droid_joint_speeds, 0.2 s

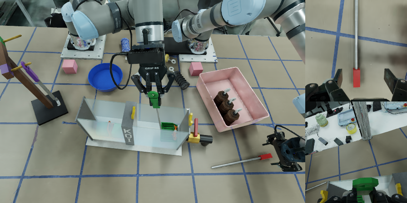R joints 119 -73 90 -147 -102 36, 617 48 349, 65 11 -75, -12 -96 -25, 23. L joints -66 -133 -63 -80 88 -256, 728 541 114, -9 -7 -99, -98 -18 10, 74. Camera 874 6 796, -50 7 -87, 2 100 7

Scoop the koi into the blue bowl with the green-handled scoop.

[-0.07, -0.15, -0.28, 0.38, 0.13, 0.01, 0.99, 0.00, 0.00, 0.00, 0.00, 0.00, 0.00, 0.15]
